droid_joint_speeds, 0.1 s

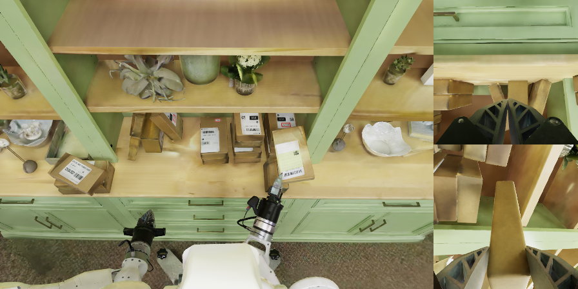R joints 62 85 -111 -109 -98 49 -21, 422 -229 197, 87 -39 31, -22 26 94, 38. L joints 62 -2 11 -135 131 30 -59, 347 266 72, 91 -2 -40, 2 100 1, 0. Camera -3 3 1085, 54 0 -84, -1 -100 -1

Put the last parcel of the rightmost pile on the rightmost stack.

[0.09, 0.55, 0.18, -0.01, -0.49, -0.36, 0.23, 1.00, 0.00, 0.00, 0.00, 0.00, 0.00, 0.00, 0.00, 1.00]
